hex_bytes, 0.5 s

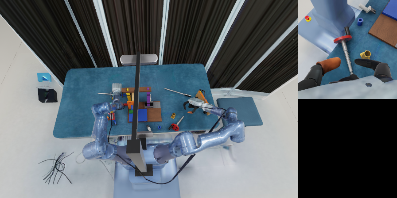R 279 1086 485, -53 75 -41, -59 3 81, 25, tips 3 102 110, -8 124 134, -13 79 74, -29 85 66, -47 88 59. L -266 1217 723, 15 99 2, -7 -1 100, 40, tips -1 98 119, 14 134 135, 23 76 91, 36 82 75, 55 87 71. Camera 1265, -1 88 48, 100 1 0

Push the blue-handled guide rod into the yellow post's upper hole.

800800800800800800B3B80080080080080080080080080080080080080080080078880488283A923954A2E800800800800800800800800800800800800800800800
